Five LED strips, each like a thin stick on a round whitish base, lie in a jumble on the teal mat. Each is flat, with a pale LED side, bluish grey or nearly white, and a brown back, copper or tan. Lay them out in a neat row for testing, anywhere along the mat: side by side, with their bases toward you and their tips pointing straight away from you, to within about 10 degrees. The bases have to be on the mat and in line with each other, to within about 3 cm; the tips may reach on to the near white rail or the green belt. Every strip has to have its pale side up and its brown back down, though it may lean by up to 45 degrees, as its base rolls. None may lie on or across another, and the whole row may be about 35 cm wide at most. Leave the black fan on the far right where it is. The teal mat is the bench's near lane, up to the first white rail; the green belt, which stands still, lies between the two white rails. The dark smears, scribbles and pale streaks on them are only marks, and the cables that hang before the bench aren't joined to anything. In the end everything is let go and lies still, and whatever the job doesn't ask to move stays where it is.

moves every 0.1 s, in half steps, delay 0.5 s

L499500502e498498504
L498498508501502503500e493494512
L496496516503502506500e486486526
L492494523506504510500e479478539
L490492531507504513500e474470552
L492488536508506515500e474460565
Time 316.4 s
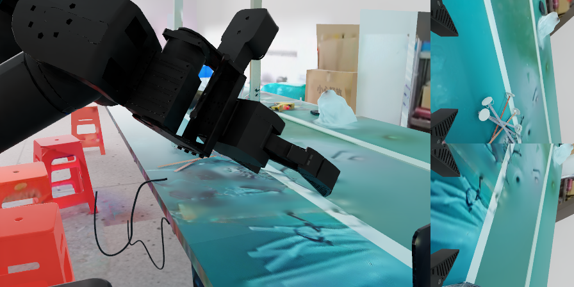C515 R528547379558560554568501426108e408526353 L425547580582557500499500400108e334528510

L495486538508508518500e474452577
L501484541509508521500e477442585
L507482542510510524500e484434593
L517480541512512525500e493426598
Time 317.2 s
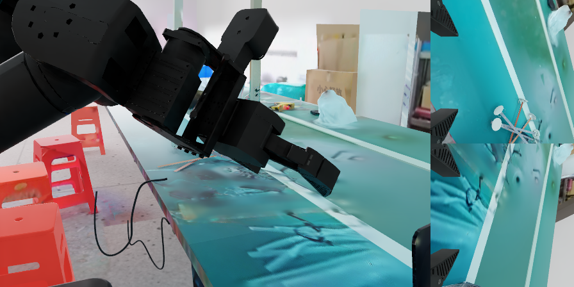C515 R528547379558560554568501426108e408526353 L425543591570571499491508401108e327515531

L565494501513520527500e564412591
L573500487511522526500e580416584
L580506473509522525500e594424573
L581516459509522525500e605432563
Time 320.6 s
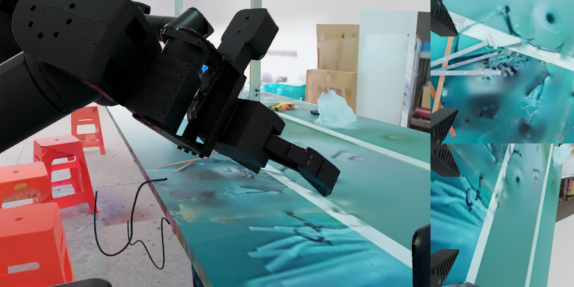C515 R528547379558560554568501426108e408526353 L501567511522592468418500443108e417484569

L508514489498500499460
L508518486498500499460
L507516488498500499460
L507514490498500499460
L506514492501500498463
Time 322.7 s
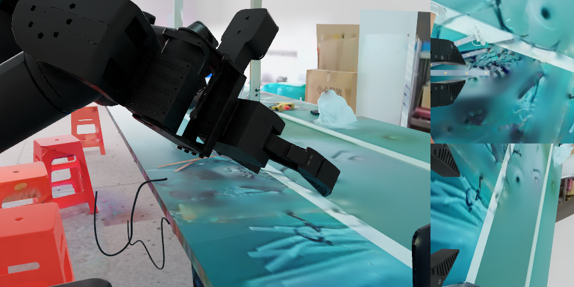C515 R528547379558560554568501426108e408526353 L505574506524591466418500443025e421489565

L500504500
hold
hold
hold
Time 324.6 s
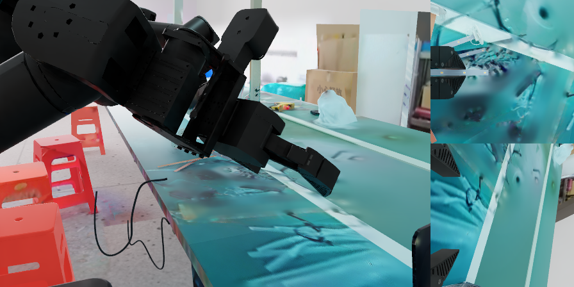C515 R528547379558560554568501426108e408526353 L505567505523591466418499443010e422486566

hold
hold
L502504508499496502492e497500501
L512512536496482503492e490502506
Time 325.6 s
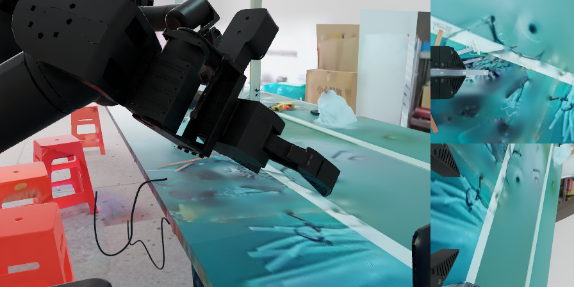C515 R528547379558560554568501426108e408526353 L508557512526591467426497433010e420481568

L458542722500418509492e456502519
L441536707501424510492e459500517
L436528674502436508492e467500512
L441520634502450508492e475500509
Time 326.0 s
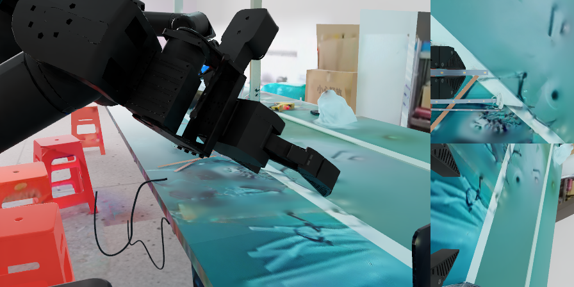C515 R528547379558560554568501426108e408526353 L512566547536591480468491406010e413482572

L458512582502470505492e486502506
L483504532501488503492e495502502
L497502505
hold
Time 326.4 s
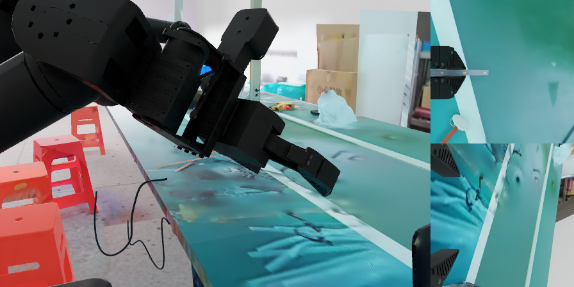C515 R528547379558560554568501426108e408526353 L502572588536593499522491403010e406482575

hold
hold
hold
L500506500
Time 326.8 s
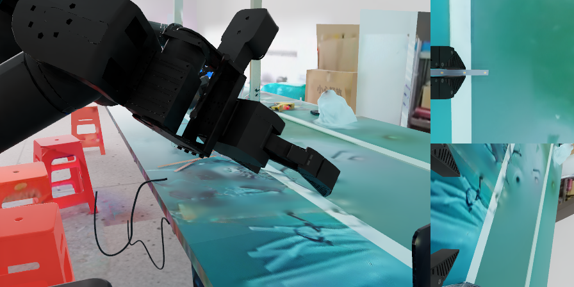C515 R528547379558560554568501426108e408526353 L497574598533594505535493406010e403482576

L500512500
L500514500
L500514500
L497514501
L497512501
L497512501
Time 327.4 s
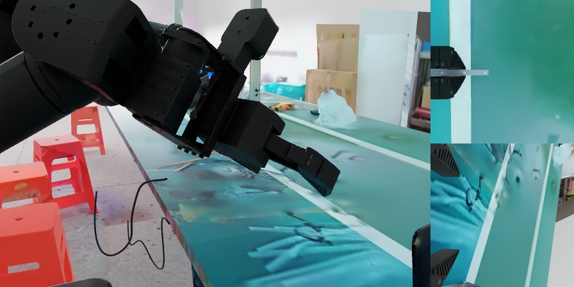C515 R528547379558560554568501426108e408526353 L497575598533594505535492407010e403482576

L499512502
L497512501
L497510501
L498510499
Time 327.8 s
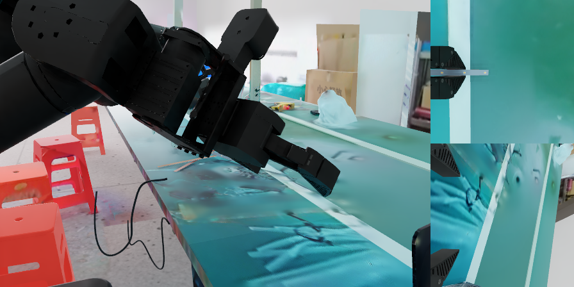C515 R528547379558560554568501426108e408526353 L497577598533594505535492407010e404483575

L500512500
L497512501
L497512501
L497512501
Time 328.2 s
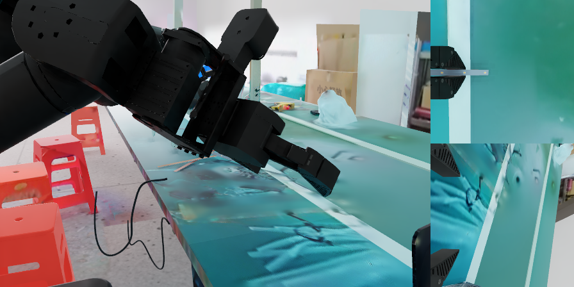C515 R528547379558560554568501426108e408526353 L497579598533594505535492407010e404484575

L497510501
L497506501
hold
hold
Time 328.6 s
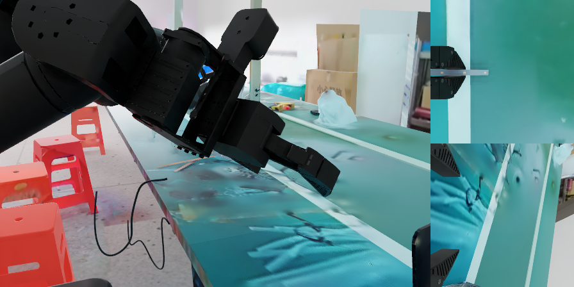C515 R528547379558560554568501426108e408526353 L497581598533594505535492407010e404485575

hold
L500500500500500500516
L500500500500500500516
L500500500500500500513
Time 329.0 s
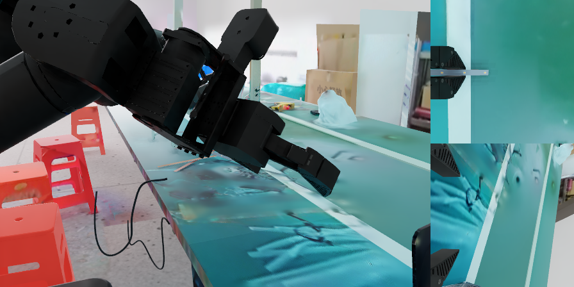C515 R528547379558560554568501426108e408526353 L497582598533594505535492407010e405485574

L500500500500500500505
hold
hold
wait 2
L496478500
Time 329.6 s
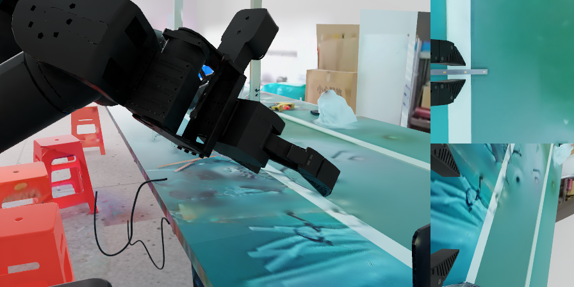C515 R528547379558560554568501426108e408526353 L497582598533594505535492407024e404485575

L493456501
L496418507
L502392508
L508424506
L508468502
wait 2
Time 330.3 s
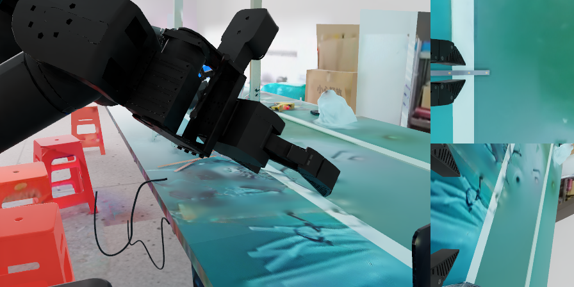C515 R528547379558560554568501426108e408526353 L495575598532595504535493407024e402482576

hold
hold
hold
hold
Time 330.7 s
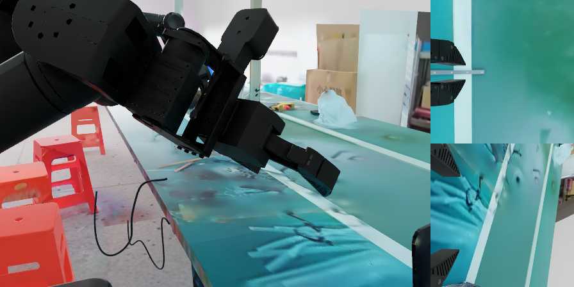C515 R528547379558560554568501426108e408526353 L496565599533594505535492407024e401479577

hold
L502500492500504500500e497500501
L504500471504512502500e500496500
L506500442507522504500e502492501
L503502413508534506500e504490500
L497504392511544508500e507486499
L488504375515550510500e507484499
L475506369517554511500e509482500
L461508370515556510500e507480499
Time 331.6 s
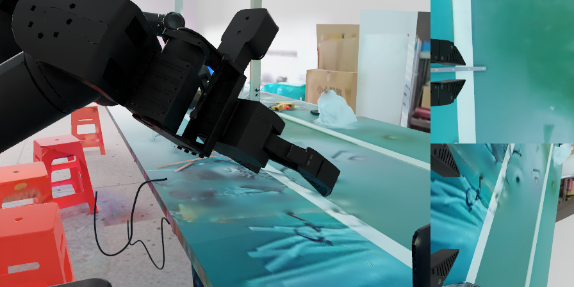C515 R528547379558560554568501426108e408526353 L496565593532595504528495404024e401478577

L447510374516556509500e505480498
L438510383516554509500e505480498
L432510395513550509500e507482499
L433508414511544508500e505482498
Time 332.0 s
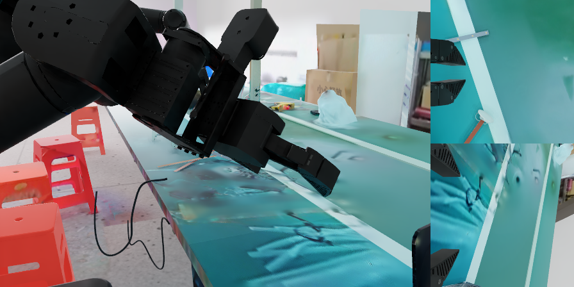C515 R528547379558560554568501426108e408526353 L494566570527596504495505400024e402475577

L438506433511536506500e504484500
L453504452509528505500e503488499
L469502472505518503500e503494499
L488500489502508501500e500496500
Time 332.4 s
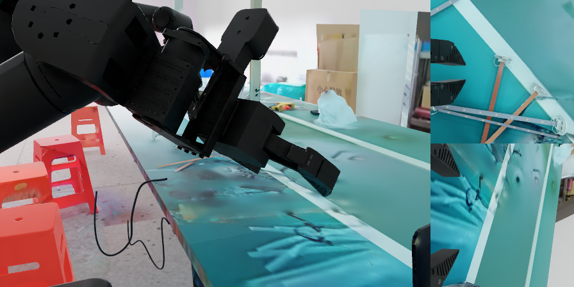C515 R528547379558560554568501426108e408526353 L484568550523597505462513408024e403472577

hold
hold
hold
hold
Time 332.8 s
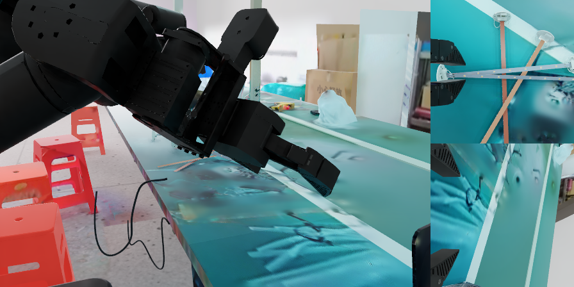C515 R528547379558560554568501426108e408526353 L473569538520598506442517420024e404469577

L522502493501500498500e514506494
L572504471500504491500e549524481
L623508432496506486500e584548461
L641512394488504484500e598568444
L621516381483500489500e585576439
L575514411485498494500e554558454
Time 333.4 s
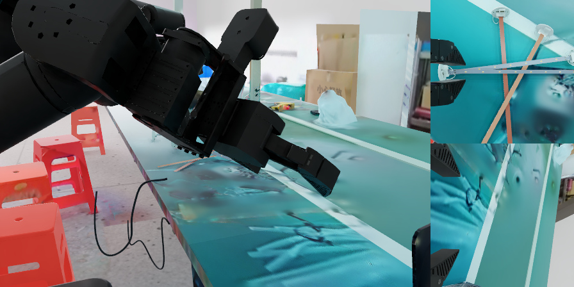C515 R528547379558560554568501426108e408526353 L472569537520598506440517422024e406470576

L532508458492498498500e521528477
L508502493
hold
hold
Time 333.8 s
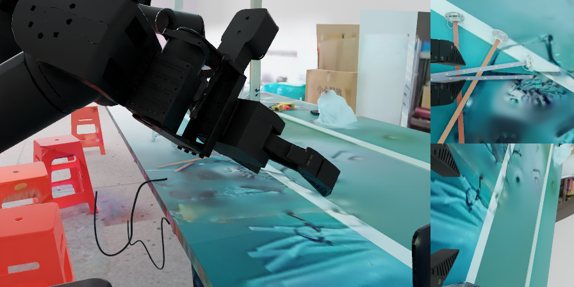C515 R528547379558560554568501426108e408526353 L498571519530595500440519423024e420478568

hold
L486498517504500502500e490490510
L446492562509500505500e461464534
L397488608515500510500e426438558
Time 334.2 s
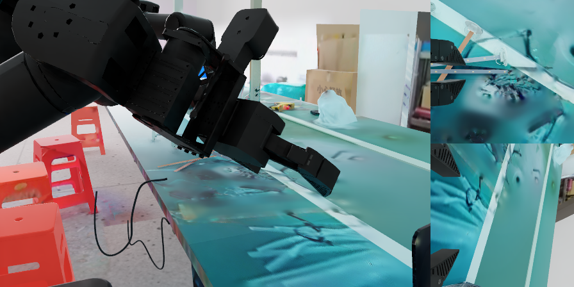C515 R528547379558560554568501426108e408526353 L502572514531595497440517422024e423482565

L364486618513498514500e401432562
L363488585507496513500e401444549
L400492546501496510500e429466530
L456496515e471486512
L492498502
hold
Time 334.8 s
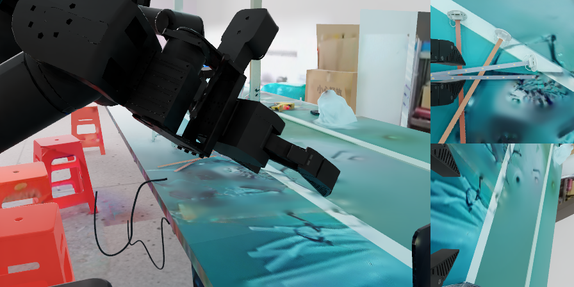C515 R528547379558560554568501426108e408526353 L484570531525597505440519422024e414476572

hold
hold
L505508496
L510514494
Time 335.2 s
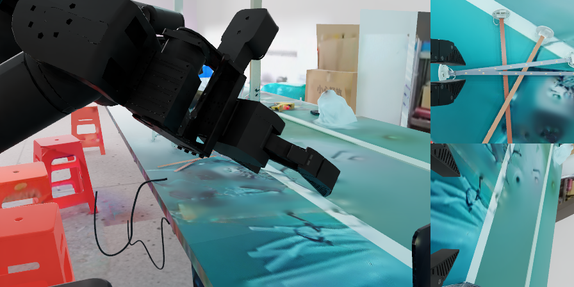C515 R528547379558560554568501426108e408526353 L472569537520598506441517421024e403470577

L510516494
L509516496
L509514496
L506514497
L506512497
L503512499
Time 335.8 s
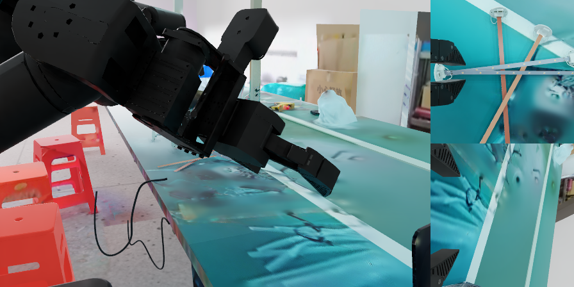C515 R528547379558560554568501426108e408526353 L473570536520598506440517421024e405470576

L502512501
L500512500
L501510498
L500510500
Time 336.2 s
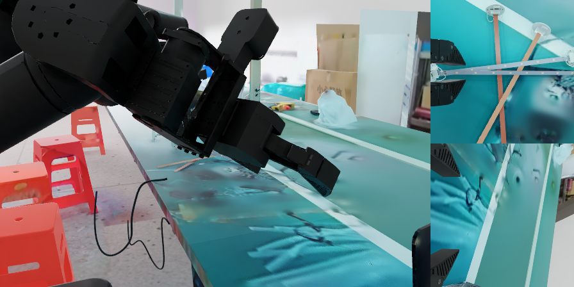C515 R528547379558560554568501426108e408526353 L475573536520598506440517421024e407471575

L502510501
L500512500
L500512500
L500512500
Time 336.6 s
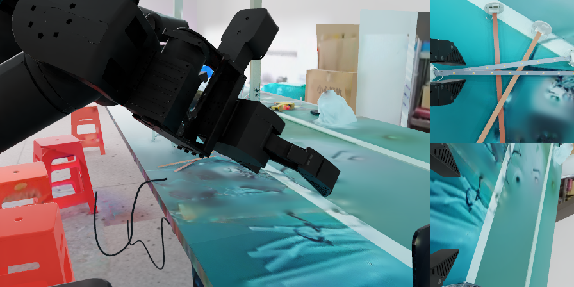C515 R528547379558560554568501426108e408526353 L476575536520598506441517421024e408472575

L500510500
L500510500
L500510500
L500508500
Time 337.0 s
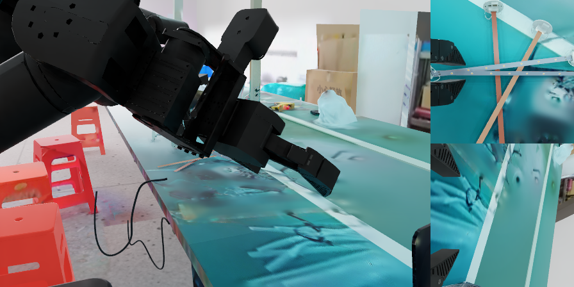C515 R528547379558560554568501426108e408526353 L476577536521598506441517421024e408473575

L500504500
hold
hold
hold
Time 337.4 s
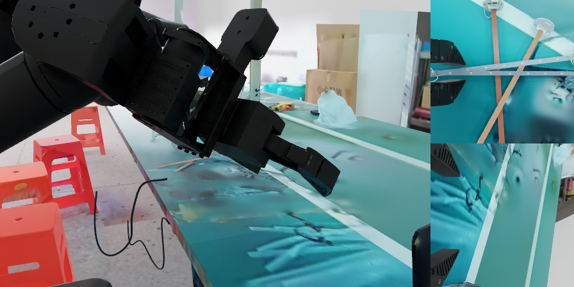C515 R528547379558560554568501426108e408526353 L476578536521598506441517421024e409473575

L498502499500500500477
L498502499502500501477
L500500500502500501484
L500500500500500500493
L499500502500500500493
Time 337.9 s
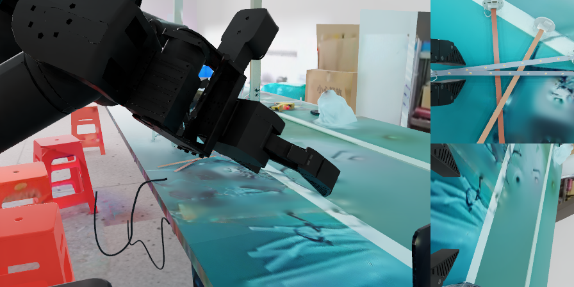C515 R528547379558560554568501426108e408526353 L476579536520598506441517421024e409474575

L500500500500500500493
L500482500
L500464500
L504434500
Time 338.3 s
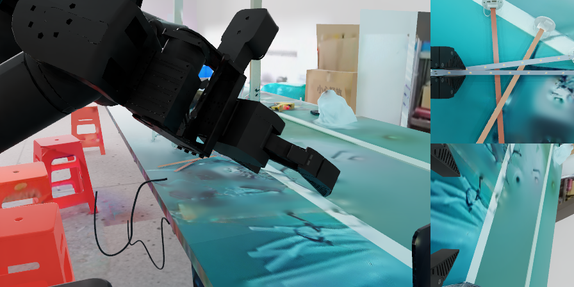C515 R528547379558560554568501426108e408526353 L476579536520598506440517422009e409474574

L507416499
L511408501
L511410501
L510444503
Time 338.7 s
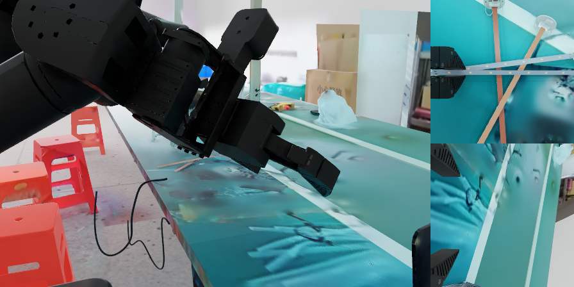C515 R528547379558560554568501426108e408526353 L475576536519598506440517421009e409472575

L508478502
hold
hold
hold
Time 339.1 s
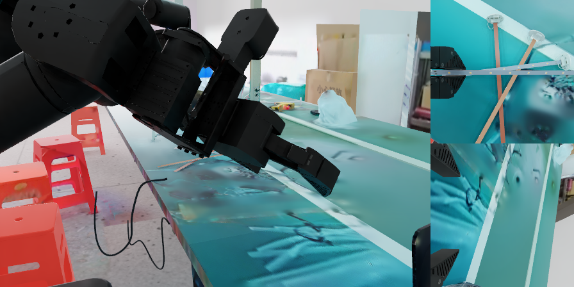C515 R528547379558560554568501426108e408526353 L475560536519598506440516421009e407467575

L490510510491488504493e486502506
L461534538469456515493e448512517
L437556575442418523493e402524527
L436562611428390520493e370532526
L447554637430382508493e363536515
L456542645446394498493e378532503
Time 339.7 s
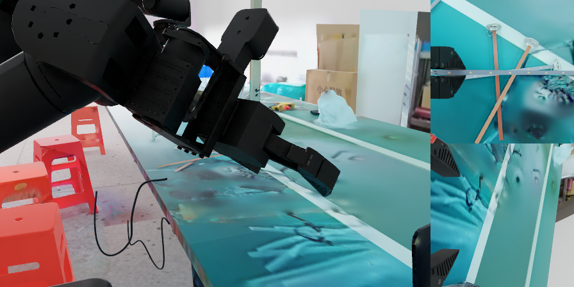C515 R528547379558560554568501426108e408526353 L475558536519598504442514420009e402466577

L465530611468430496493e420520496
L482516550488470498493e468508496
L497504510498494499493
L504496500
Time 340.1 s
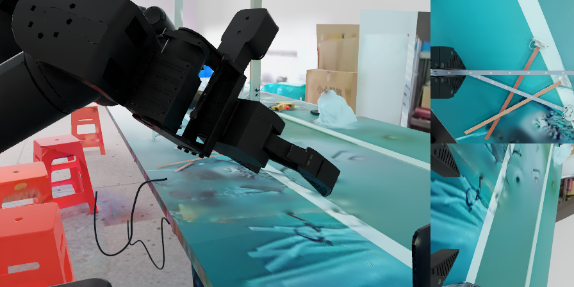C515 R528547379558560554568501426108e408526353 L464568553518593467506465406009e385470580

hold
hold
hold
L500508500
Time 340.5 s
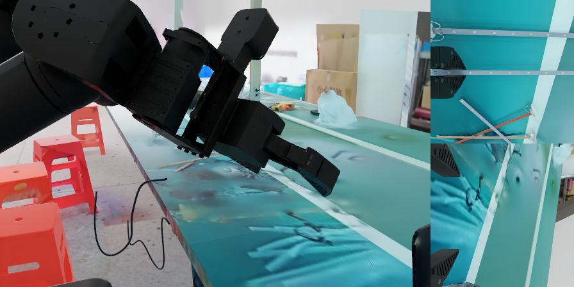C515 R528547379558560554568501426108e408526353 L460572567530587462533453418009e372473580

L500514500
L498518499
L497518501
L499516502
L499514502
L499512502
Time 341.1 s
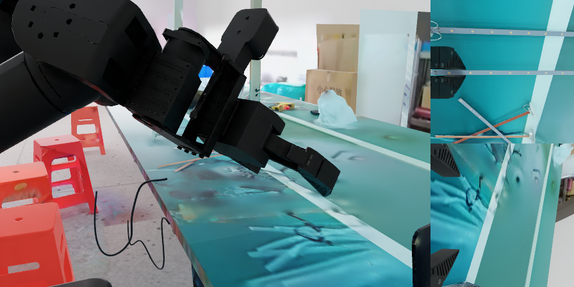C515 R528547379558560554568501426108e408526353 L460572567531587462532453418009e373473580

L497512501
L498512499
L498510499
L500510500
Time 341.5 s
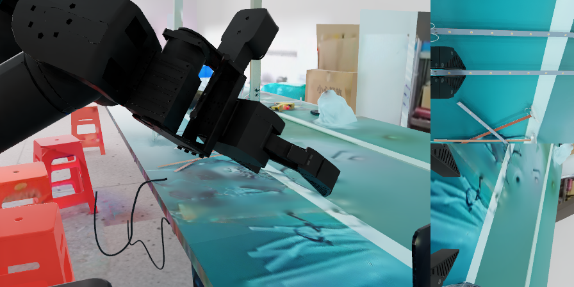C515 R528547379558560554568501426108e408526353 L460575567531587462533453418009e374474580

L499510502
L497512501
L497512501
L499510502
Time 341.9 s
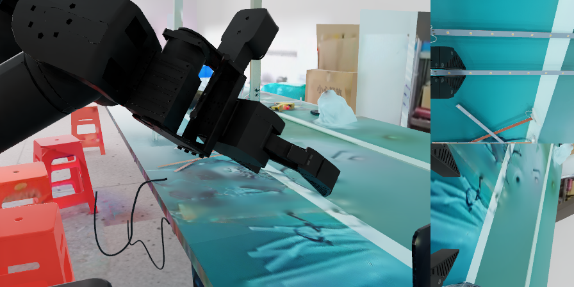C515 R528547379558560554568501426108e408526353 L460577567530587462533453418009e374474580

L499510502
L499510502
L498508499
L500504500
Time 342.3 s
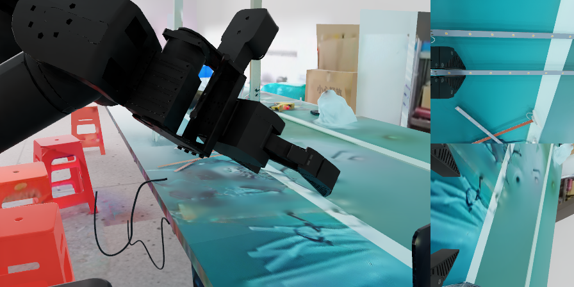C515 R528547379558560554568501426108e408526353 L460579567530587462533453418009e375474580

hold
hold
hold
hold
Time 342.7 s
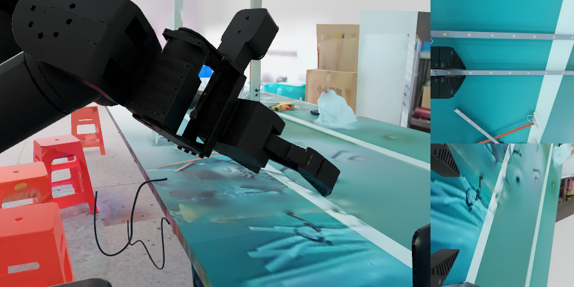C515 R528547379558560554568501426108e408526353 L460580567530587462533453418009e376474580

L499502502500498500517
L500502500500498500517
L498500499499500502514
L498500499499500502506
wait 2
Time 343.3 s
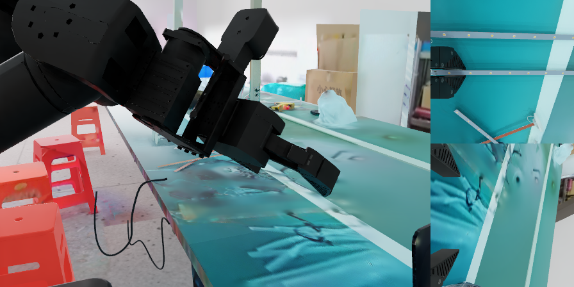C515 R528547379558560554568501426108e408526353 L460580567531587462533453418010e376474580

hold
hold
L495480509
L491462518
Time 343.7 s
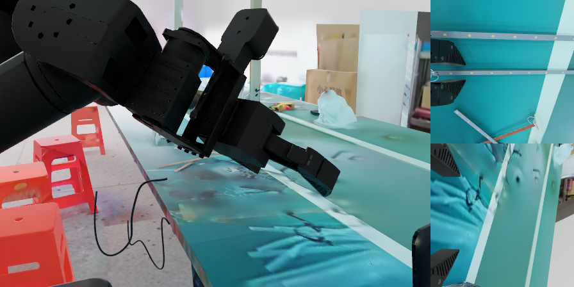C515 R528547379558560554568501426108e408526353 L460581567530588462533453418024e376474580

L490428535
L491406547
L502434535
L509472514
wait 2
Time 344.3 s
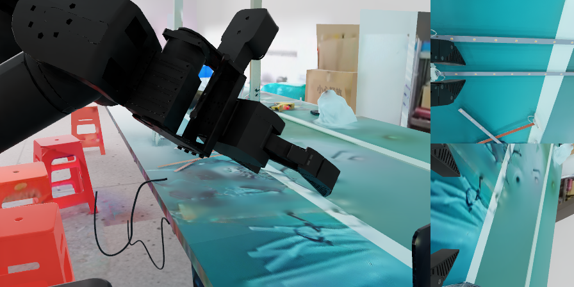C515 R528547379558560554568501426108e408526353 L457574570528588461534453418024e373474580

hold
hold
L504498502501502498500e500500500
L509500509504502497500e503500499
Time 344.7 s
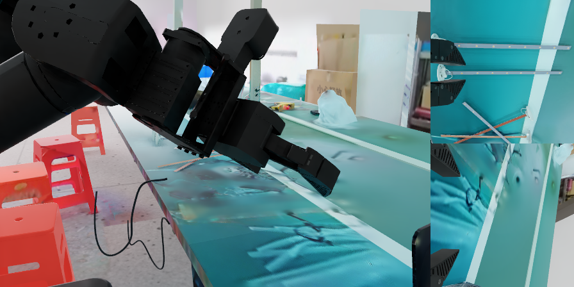C515 R528547379558560554568501426108e408526353 L457566574530588462534453418024e370472580

L517504516509504496500e508498502
L527506526514506494500e515496501
L538504530516508491500e521494502
L547502534519510490500e526494503
L555498541525514488500e530494503
L567494540528518486500e533494502
L579488538528520481500e538494502
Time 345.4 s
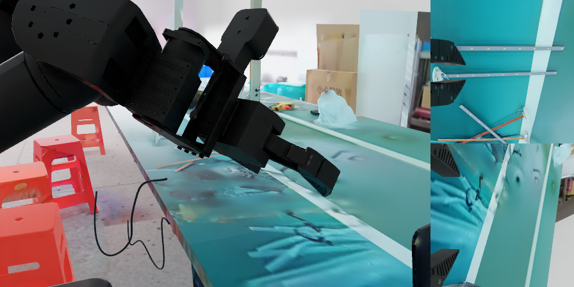C515 R528547379558560554568501426108e408526353 L460566577531589467530457415024e372472580

L589482532529524479500e543494500
L595476526532530479500e547494498
L603468512534534480500e549494497
L613460497533538477500e553494494
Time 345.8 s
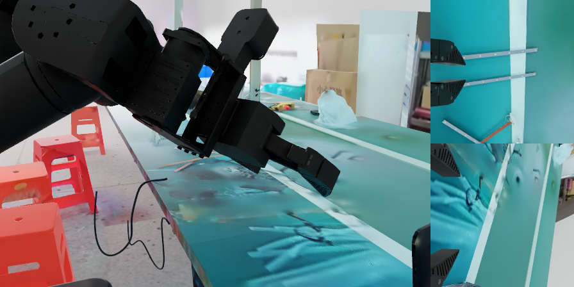C515 R528547379558560554568501426108e408526353 L471566586537591479518471406024e378471580

L619454478534544475500e556494494
L616454458534550475500e555496491
L613452434534556475500e557496487
L606454412533560477500e560498485
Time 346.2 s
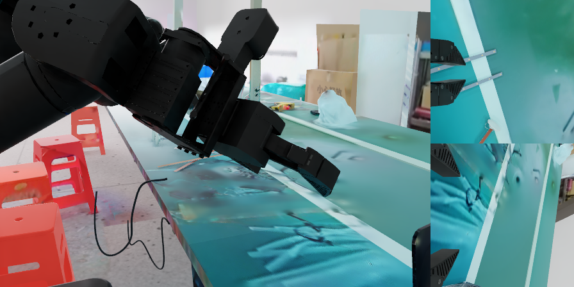C515 R528547379558560554568501426108e408526353 L490561592547588491495493400024e386469580

L595458390532564479500e561498483
L583466372531568480500e561500479
L564476355532572483500e561502476
L545488345533574486500e562502474
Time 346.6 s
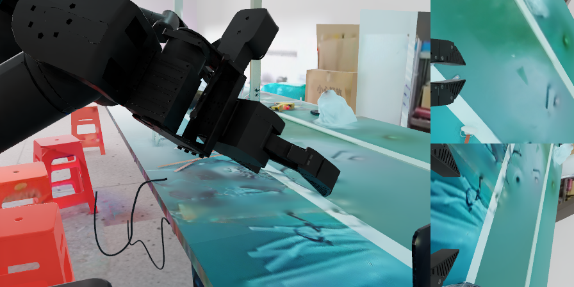C515 R528547379558560554568501426108e408526353 L515551584560579493462521410024e398468578

L525500339533576488500e562504470
L504512341534578491500e559504466
L483526346535578494500e557506465
L466538357536578497500e557508462
